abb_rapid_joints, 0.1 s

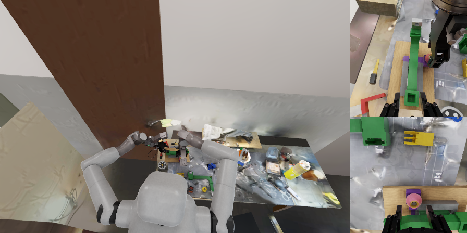R joints 98 15 -121 -73 -3 -42 59, 456 -67 73, -1 0 -100, -9 100 0, 44. L joints -75 44 90 -84 -51 23 -41, 493 48 109, 13 -70 -70, -98 -19 0, 34. Camera -102 -39 1193, 65 4 -76, 8 -100 2
T_ROB_R: MoveAbsJ [98.4,15.4,-121.1,-72.5,-3.0,-41.6,59.4], vmax, fine, tool0;
T_ROB_R: g_MoveTo 44.1;
T_ROB_L: MoveAbsJ [-74.6,43.6,90.1,-84.2,-50.6,23.1,-41.2], vmax, fine, tool0;
T_ROB_L: g_MoveTo 34.4;

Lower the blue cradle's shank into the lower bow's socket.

T_ROB_R: MoveAbsJ [98.8,16.0,-121.1,-73.4,-2.5,-40.5,59.5], vmax, fine, tool0;
T_ROB_R: g_MoveTo 44.0;
T_ROB_L: g_MoveTo 34.5;
